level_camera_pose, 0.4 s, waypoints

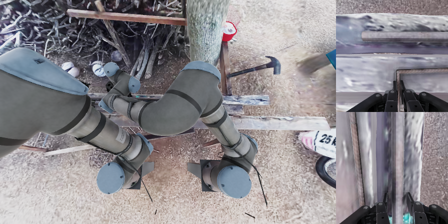R -296 772 427, 0 100 0, 3 0 100, 37. L -543 741 343, 1 100 0, 100 -1 -1, 8. Camera 754, -1 93 38, 100 2 0
R426693357500600500503500600037 L364685336501600500600499499008

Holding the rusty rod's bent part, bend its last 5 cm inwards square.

R429682357500600500502500600037 L364685336501600500600499499000
